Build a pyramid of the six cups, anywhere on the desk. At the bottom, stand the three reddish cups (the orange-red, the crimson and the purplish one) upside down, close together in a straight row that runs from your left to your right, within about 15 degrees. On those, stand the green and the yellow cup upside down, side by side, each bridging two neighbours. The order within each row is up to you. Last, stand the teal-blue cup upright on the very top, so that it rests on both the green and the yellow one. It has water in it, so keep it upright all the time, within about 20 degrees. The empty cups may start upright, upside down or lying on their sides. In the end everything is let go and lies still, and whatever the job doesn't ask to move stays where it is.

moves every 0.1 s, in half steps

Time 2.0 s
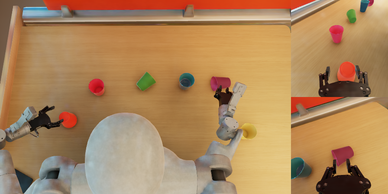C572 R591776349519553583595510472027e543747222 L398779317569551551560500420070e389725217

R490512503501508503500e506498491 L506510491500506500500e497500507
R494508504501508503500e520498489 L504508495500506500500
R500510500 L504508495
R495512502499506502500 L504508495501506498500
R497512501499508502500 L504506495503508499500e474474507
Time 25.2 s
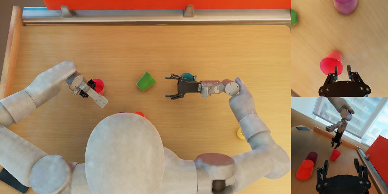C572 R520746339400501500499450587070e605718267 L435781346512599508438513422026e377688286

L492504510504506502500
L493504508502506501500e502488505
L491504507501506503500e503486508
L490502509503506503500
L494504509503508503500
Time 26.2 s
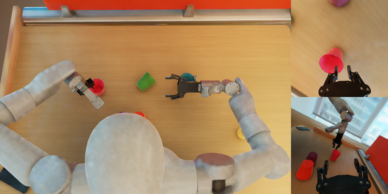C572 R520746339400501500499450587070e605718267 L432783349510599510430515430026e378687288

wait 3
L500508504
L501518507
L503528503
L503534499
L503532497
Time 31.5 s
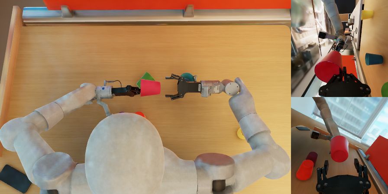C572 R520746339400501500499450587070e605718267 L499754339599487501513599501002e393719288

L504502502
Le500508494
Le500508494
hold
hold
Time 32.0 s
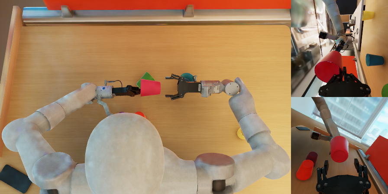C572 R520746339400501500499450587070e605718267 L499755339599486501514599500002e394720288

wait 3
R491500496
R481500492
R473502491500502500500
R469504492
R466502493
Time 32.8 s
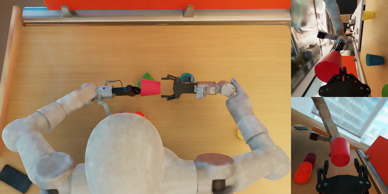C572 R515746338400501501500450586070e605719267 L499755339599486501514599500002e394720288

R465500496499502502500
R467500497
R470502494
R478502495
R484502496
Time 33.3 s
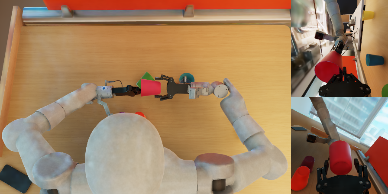C572 R509746338400501502502450586070e603721267 L499755339599486501514599500002e394720288

R490502498498500499460
R494502498498500499460
R496500498499500502460
R497500497499500502460
R497500497499500502460 L501500498500500500525
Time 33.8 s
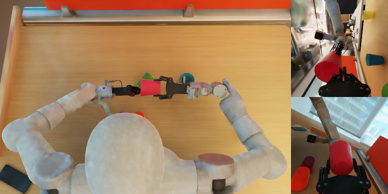C572 R508746338400501503502450587059e603721267 L499755339599486501514599500002e394720288

R496498498 L501500498500500500525
R510500497 L487500499500500500519
R525500497 L473500502
R543512490500502489490 L456508508500498500540
R554518483500502478490 L445518514500498500540
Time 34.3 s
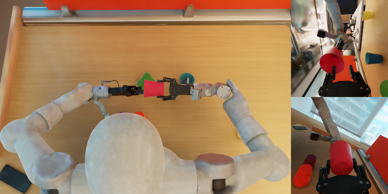C572 R513747337400504503500450587059e606718265 L493755339599485500515599500048e393719288

R558524474500500468490 L460528518507500509532
R555526471500500463490 L482534523513502516513
R551528469499500461490 L494530526520502521505
R550530467499498461490 L497530523524502525500
R535538467501498461490 L497528523528504527500
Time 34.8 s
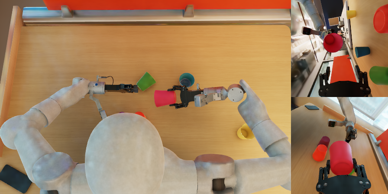C572 R524753330406533502485453587059e614704259 L490763343600500498500599513070e393717290

R520548467501500461490 L497528523527504528500
R502552468500500463490 L499528523525504528500
R492554471498498462490 L500528522526504526500e500492506
R480550475498498462490 L502528522526504526500e500494504
R472546480501498466490 L504524521526504526500
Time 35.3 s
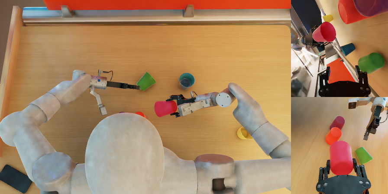C572 R525769322426567502468463587059e615701258 L489773349595530497474588539070e393714293

R466544482501498466490 L504524521526504526500
R464544481499498465490 L504524523526504526500
R462536487501496466490e471558529 L502528520526504526500
R461534489501496466490e463560537 L505526519526506526500
R463526491500498468490 L503528519526506526500
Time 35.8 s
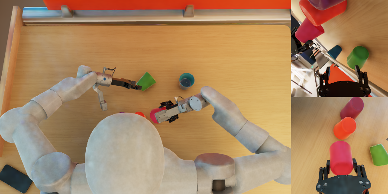C572 R519782318454589500457477587059e609712265 L490781354585552504456568559070e394711295

R466520493500498468490 L504526521526504526500
R470516499503498467490 L504524517525504528500
R473512498503496467490 L505518513524506525500
R480502501501496481490e473492560 L504506506514504514500
R483502504501498481490e472482569 L502506505515504515500
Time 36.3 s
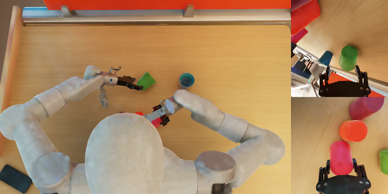C572 R514787316479598499451490587059e599718280 L490787358573568513446544572070e395709297

R499508513504500469490 L501512509521504522500
R488502508502498479490 L502506505514502514500
R489500506502498484490e469464565 L503504503511502511500
R495504507501500481490 L500508506514504514500
R495500513504498484490 L504506502511504511500
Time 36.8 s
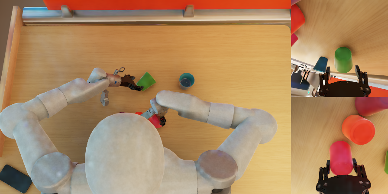C572 R513789315497600499450500587059e591712294 L490789360564574521443527577070e395708298

R494500510503498493490e479474535 L503506503504502506500
R496504505e488476523 L501508503
R499500508 L500504504
R498500506 L498504504
R497504503 L498504504
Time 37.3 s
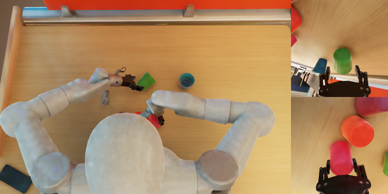C572 R512790316501600500449500586059e588709299 L490790361562576521443524578070e397709299

R499504502e497480514 L499504502
Re497480514
R503496510
R500496506
R500498504
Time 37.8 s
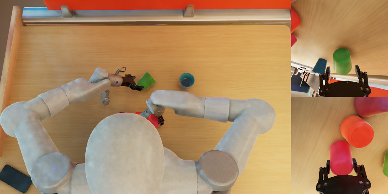C572 R511790316501600500449500586059e588706301 L490791361562576522443524578070e397709299

hold
hold
hold
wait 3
R498504499 L507508503500498500500
R496508500 L516518504500496500500
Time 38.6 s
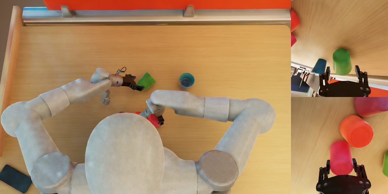C572 R511790317501600500449500586059e588706301 L491792361562576522442524578070e398710299

R494510498 L520530504501496498500
R497514497e491482516 L519536501499496497500
R499512497e491476518 L515538500498494499500
R503502508 L513536499
R500500504503500499514 L509526499
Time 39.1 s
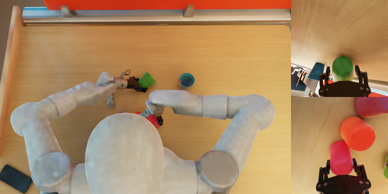C572 R511793316501600500449500586059e586703303 L496800362562575524440525576070e403714300

R500502500500500500513 L506518500
R498502499500500500511e495482511 L504508500500498500460
Re495480513 L501504498500500500460
R501488507 L500500500500500500460
R500482500 L500500500499500502460
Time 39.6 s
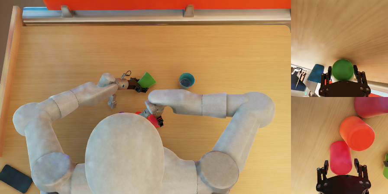C572 R511792316501600501449500586070e585701305 L496802362562575524440525576060e404715300

R501470498 L500488500499500502460
R501464498 L500474500
R506458500500502500460e506452511 L489452500493494495490
R512456498500502500460e510446508 L477438499486488492490
R537460504502504496468 L465436496478484491490
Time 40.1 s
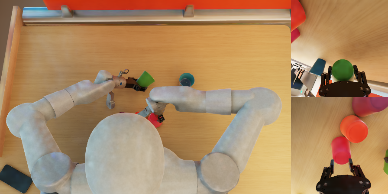C572 R511783316501600500450500586040e587694306 L495795360562575521438531572060e400713299

R556468499500506496487 L463438496470480488490
R569480496498510495500 L458442496470480490490
R574488493498512495500 L459444494471482491490
R548494494499508497500e527462481 L474462500483488493490
R548496494499508497500e525460482 L472464499483488495490
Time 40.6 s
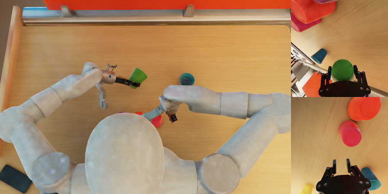C572 R526779315505600499456503590027e597686299 L486782358566574512432553551060e392708295

R564494498500510494500 L466456488474484494490
R551496497498510495500 L470464499484488496490
R550498494497510497500 L473464491482488497490
R563498493498510495500 L471454482472484495490
R551498493497510497500 L474464494483490495490
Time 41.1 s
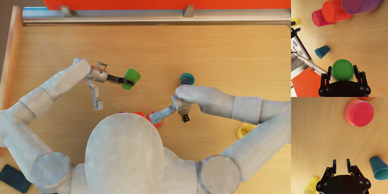C572 R542777315510599498463506593027e605681291 L478772353569572504430566526060e387705292

R546498493499510497500 L478468485482490497490
R560498490498512495500e523470464 L479460468472484495490
R547500491497510497500e517470474 L479470478482490497490
R548496500501508498500 L487478469481492499490
R561498494500510496500 L494474452473486498490
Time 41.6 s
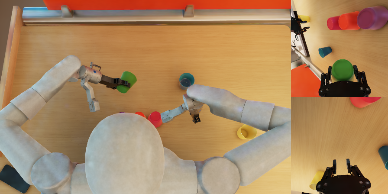C572 R555777313515599496469508595027e610677283 L475765345572569496431572503060e382701289

R546500493499512497500 L492480467483490500490
R545500495498510499500 L498490462480490501490
R561500493497512497500 L508488449470486499490
R546500493499512497500e512488470 L503494460480492501490
R543502494499510497500 L507498462480492501490
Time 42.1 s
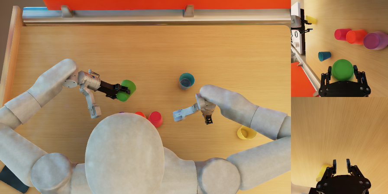C572 R569777312519598494477511597027e615676274 L476762335573567490432571481060e379697286

R557500497499510497500 L516498450472486499490
R545502497498510499500 L510500461480492501490
R543504494498512499500 L508500464478492502490
R557506493499512497500 L511500461470486501490
R543506494501512498500 L508502471480492501490
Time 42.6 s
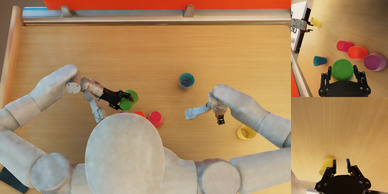C572 R583777311523597491484512598027e617676265 L479762325575564482435564458060e378696285

R542506493498512499500 L505504476480492502490
R557508493499512497500 L508504471471488503490
R543508496500510500500 L507504477480494502490
R540510492498510499500 L506504481478494502490
R554512494499512497500 L508504480471488503490
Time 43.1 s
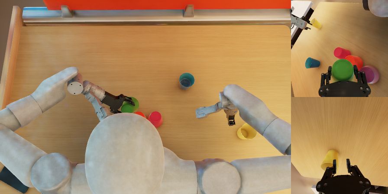C572 R597778310526596489492514599027e619677258 L481763319575561475439551439060e378697285

R539510494500510500500 L503506486479492504490
R539512494499508502500 L503506488479494504490e506516500
R550514494500508500500 L503508488472490504490e507520503
R541512495500508500500 L506506491478492502490
R530512495499506502500 L502506494479492504490
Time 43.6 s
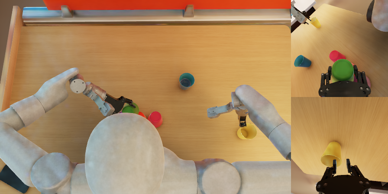C572 R610780309529595486498515599027e619679253 L482765316576557468443534425060e380700286

R529512497 L502508494474492505490
R527512498 L500508494476494505490
R520512498 L502508496478494506490
R516510498 L501506498481494505490
R510510497 L501504498483494504490
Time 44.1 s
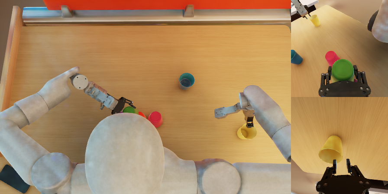C572 R617781308529595485499516599027e620680251 L482767315575554462446517417060e382701289

R506510500 L501504498486496503490
R500508500 L501502498490498503490
R498508499 L500502500490498503490
R500508500 L500502500490496503490
R502508501 L500504500490496503490
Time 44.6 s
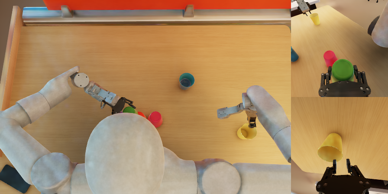C572 R620782308529595485499516599027e620680250 L482767315575551459449506414060e384702290

R500510500 L499502497488498504490
R498510499 L501502498490498503490e507490514
R494508500 Le504488510
R492508499
R489506500 L501498503
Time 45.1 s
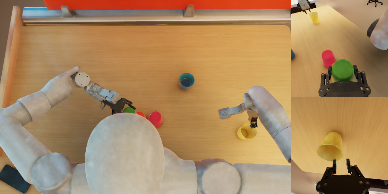C572 R622782308529595486499515599027e620680250 L482768315575550457450500413060e384701291

R489506500
R489506500
R489508500
R492504503
R497502503
hold
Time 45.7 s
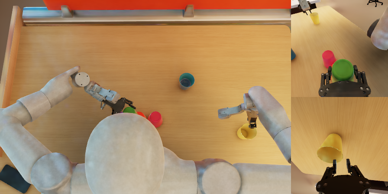C572 R621783308527595486499515599027e620680250 L482768315575550457450501413060e384701291

hold
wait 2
R500508500 L499504502
R501518498 L501508503
R502528494 L501512503
R503532493 L500514500
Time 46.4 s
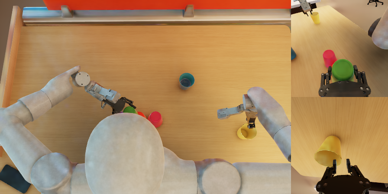C572 R621787309527595487499514599027e619679252 L483769316575550457450501413060e385701292

R503530493 L501516498
R502528494 L501514498
R502522494498500499489 L499512497e505494509
R502514494498500499489 L499508497e504490510
R500508496500500500477e501508498 L498504499499500502514
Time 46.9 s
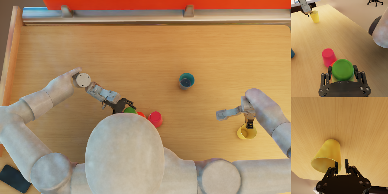C572 R621792309527595487499514599013e619679256 L483772315575550457450500413061e386701293

R500504496500500500482e500510494 L500502500499500502511
R502508486496502500492 L500502500500500500509
R500510483
R500494485 L497498501
R500480485 L496494500
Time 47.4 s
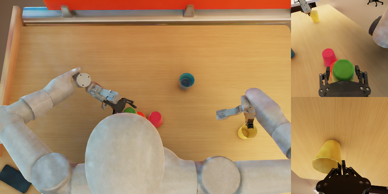C572 R621791309527595486499515599003e619680255 L483772316575550457450500413070e386701294

R481466499503500508498 L495490502
R462456513511500515498 L495486502e498482506
R446460515513500521498 L497486503e498480506
R437468517512500522498 L495488502
R442474515511500520498 L496488500
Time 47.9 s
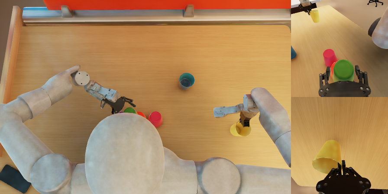C572 R609782310512599493497507600003e620680246 L482769316575550457451501413070e386698294

R441478517510500519498 L494488500
R435478517510500519498 L493486501
R432476520512498518498 L495484502
R453484513508500512498 L497488503
R454484512507500514498e501490498 L495486502
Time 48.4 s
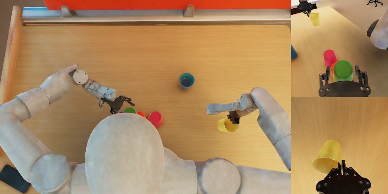C572 R594777315497600502497498600003e619681243 L481766317575550457450500413070e385696294

R439480516510500517498e501490498 L495484502e498482504
R433488505506498517498 L495482502e498480504
R454492501504498512498 L496490500
R455486510506498511498 L501488503
R440480514508500516498 L503486503
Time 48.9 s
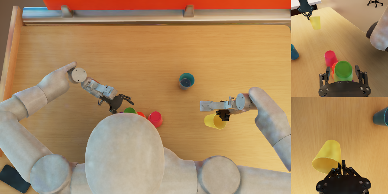C572 R579773318482598508497491600003e619680242 L480763318575550457451500413070e384693294

R432478518510500519498 L504484506499500497500
R454484512507498514498 L505488504
R452484511508498512498 L508488507
R438482514508500516498 L511484509499500497500e508488512
R431478515510498519498 L511482511e508486512
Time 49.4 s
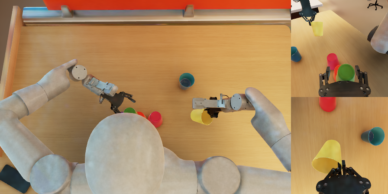C572 R564768322468593516498483598003e620680243 L482759319577548457451500413070e385692295

R452486511508498512498 L506490507
R451486508507498514498 L510488508499500497500
R437480511509500521498 L513484510
R443482512510498519498 L511484509499500497500
R443484512512498522498 L521486513498498495500
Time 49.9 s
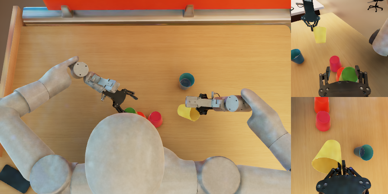C572 R552764325455586523501475597003e620680244 L485756321578546457451500413070e387691297

R436482513514498529498 L531490519496498494500
R441484506513498531498 L537494520497498492500
R452488506514498529498 L537494520497498492500
R461492506512500529498 L536494519497498492500e528506522
R466494503512500529498 L534494518497498492500e528504520
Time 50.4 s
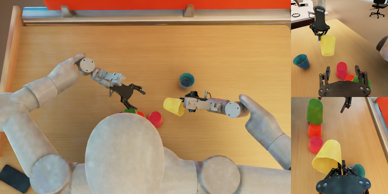C572 R536758329431564534509461592003e620680245 L494754327582539458454501411070e393694302

R471498501514498529498 L528500516496498494500
R474500500512498529498 L524500514496498494500
R481502499512498529498 L523500512497498492500
R484502498512498529498 L523498512497498492500
R491508496505500515498 L516500504
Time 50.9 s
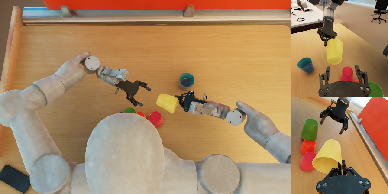C572 R531756331417539540520453586003e619680252 L500754330585533459456500410070e398697305

R489506495506498517498 L514498503498500495500
R489498500512498524498 L512498507498498495500
R493510495505498515498e497518523 L509500504
R492508493505498515498e496522520 L507498503497500497500
R494510489506500522498 L511498505498498495500
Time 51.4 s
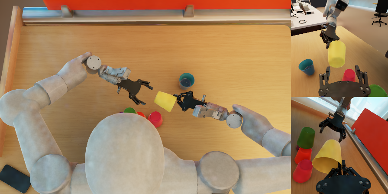C572 R529754332412519543528449581003e619684259 L502753332586530459457500410070e400698306

R493512491505498519498 L509500504
R491508494505498515498 L507500503500500496500e510496506
R493506497507498516498 L509498504498500495500e512496507
R493504495505498513498 L506502502
R495506496
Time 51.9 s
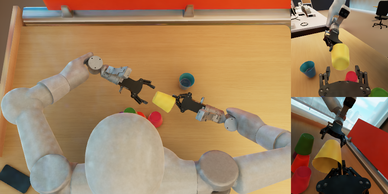C572 R527754331409505542534448578003e617689266 L504753333587527459458500409070e402699307

R499504497
hold
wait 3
L512502498
L521504496500498500500
L530508491
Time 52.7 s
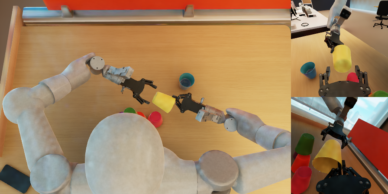C572 R527755331409505542534448579003e616689266 L507754333588526460459501409070e404699308

L533512483
L531510482
L528510483498500499500
L520508489
L515506491
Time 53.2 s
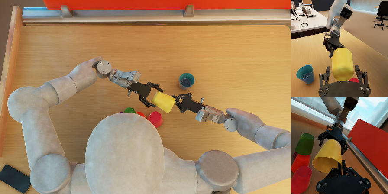C572 R527755331409505542534448579003e616689266 L514755329588526460459500409070e406701308

L506504496500500500460
L504502495500500500460
L503502499500500500460
L501502498500500500460
R498500499500500500524 L501502498500500500460
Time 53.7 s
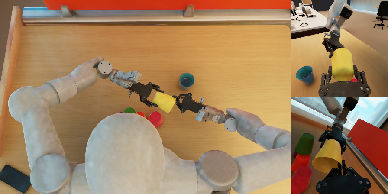C572 R527755331409505542534448579003e616689266 L514756329588526460459500409059e407701308

R500500500500500500524
R511504494500500500519 L490498503
R523508490 L478494506
R544518492 L473500502505500509490
R557528493 L476506496508500516490
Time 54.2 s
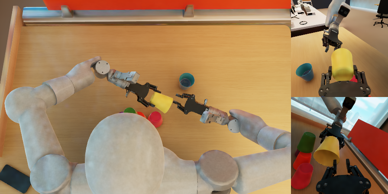C572 R532756329409503542534448579026e617689265 L511757329587530460458500409059e404698308

R553540513496500490500 L479510489514502525490
R543548533492500482500 L482514486517502533490
R532540548492498473500 L486510486519502534490
R528540553490496466500e500494504 L486510486519502534490
R529534557490494466500e500496506 L485512483517504533490
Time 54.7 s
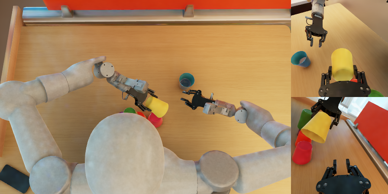C572 R542768338411527538520450584026e616688267 L507761325573559466457501410058e401686309

R531536556489496468500 L487510484517504533490
R525532549490496466500 L490512483519502534490e507468505
R520524547492496467500 L492512482519504534490e512472507
R518518542491496468500 L495508481517504533490
R515516538489496468500 L496508483519504532490
